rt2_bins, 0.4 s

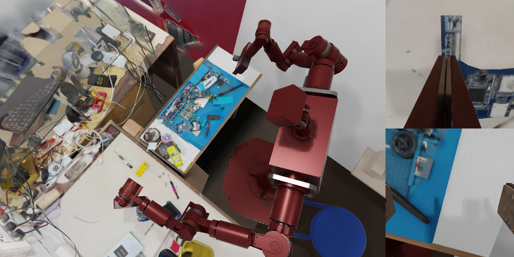R 333 -425 111, 24 0 -97, -2 -100 -1, 74. L 579 437 43, 0 0 -100, -90 -44 0, 0. Camera 298 379 1438, 10 -28 -96, -94 -35 0

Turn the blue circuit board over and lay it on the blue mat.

0 128 128 128 128 128 128 0 129 125 129 128 128 128 255
